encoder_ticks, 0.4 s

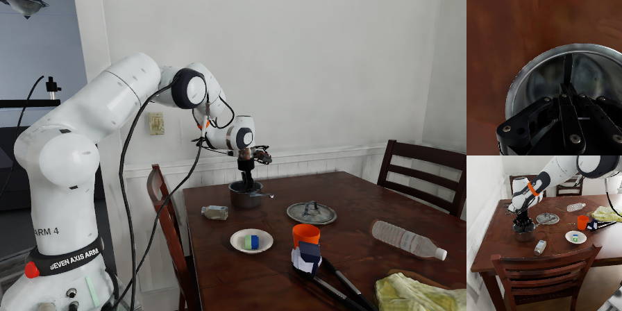R joints 2 51 11 -81 -11 135 -128, 729 129 51, 6 -2 -100, -58 -82 -2, 6. Camera -110 -617 494, 69 69 -23, 70 -71 -3
2071,2630,2171,1127,1921,3588,592,6

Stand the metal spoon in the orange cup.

2071,2447,2144,981,1885,3561,653,0
